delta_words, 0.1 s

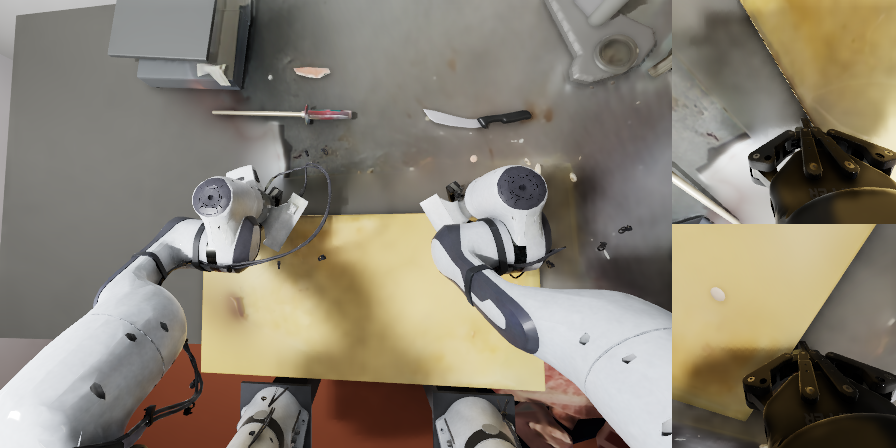R 225 807 92, 0 100 3, -51 -3 86, 0. L -265 808 88, 0 100 3, -50 2 -86, 0. Camera 833, -11 99 6, 99 11 0

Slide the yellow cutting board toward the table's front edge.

R left 1 down 2 near 6 tipaway 0 L right 2 down 4 near 12 tipnear 1
